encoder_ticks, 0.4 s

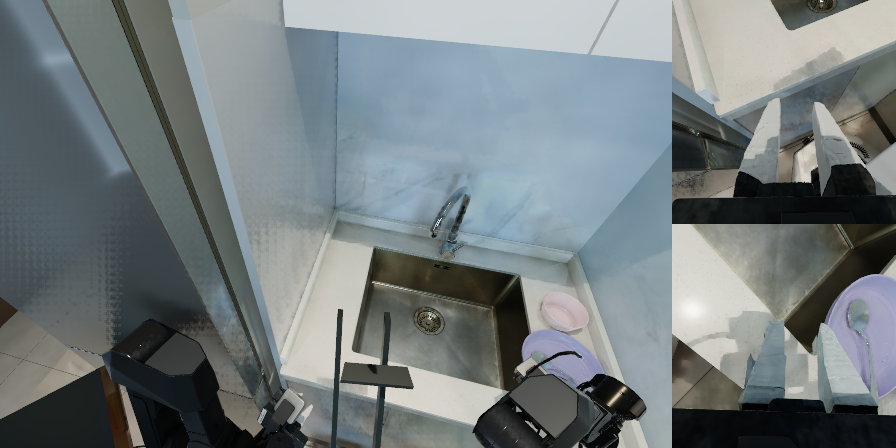R joints -61 61 -22 13 53 -82, 206 -401 92, 63 5 -78, 50 -79 36, 25. L joints -102 89 -9 -39 73 -23, 127 106 118, 75 -42 -51, -54 -83 -10, 26. Camera -78 33 884, 70 3 -71, 6 -100 1
1351,2740,1797,2200,2650,1118,25,885,3062,1946,1606,2878,1782,26

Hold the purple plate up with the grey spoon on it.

1274,2900,1720,2274,2691,895,24,1031,3261,1996,1243,2919,1917,26
